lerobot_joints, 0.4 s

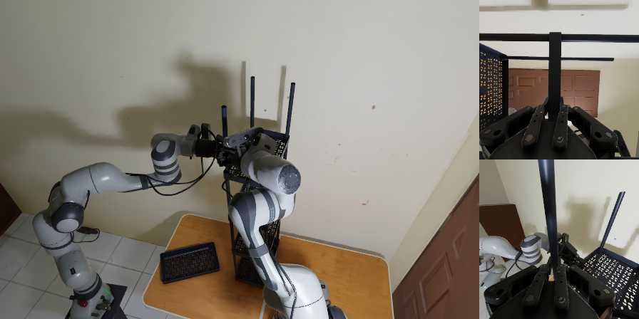R joints 11 -58 15 -105 28 117 -10, 203 -180 884, 72 59 -37, 64 -77 0, 16. L joints -44 2 -13 -87 -88 144 -3, 337 -198 770, -4 -100 2, 0 2 100, 28. Camera -585 -351 1545, 74 12 -66, 15 -99 -1
{"right_j1.pos": 10.6, "right_j2.pos": -57.6, "right_j3.pos": 14.9, "right_j4.pos": -105.3, "right_j5.pos": 27.7, "right_j6.pos": 117.2, "right_j7.pos": -9.8, "right_grip.pos": 18, "left_j1.pos": -43.9, "left_j2.pos": 1.9, "left_j3.pos": -12.8, "left_j4.pos": -86.8, "left_j5.pos": -88.0, "left_j6.pos": 144.2, "left_j7.pos": -2.9, "left_grip.pos": 32}

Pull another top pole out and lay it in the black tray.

{"right_j1.pos": 10.6, "right_j2.pos": -57.6, "right_j3.pos": 14.9, "right_j4.pos": -105.3, "right_j5.pos": 27.6, "right_j6.pos": 117.2, "right_j7.pos": -9.7, "right_grip.pos": 0, "left_j1.pos": -44.0, "left_j2.pos": 2.6, "left_j3.pos": -13.0, "left_j4.pos": -85.8, "left_j5.pos": -86.0, "left_j6.pos": 143.9, "left_j7.pos": -4.9, "left_grip.pos": 0}
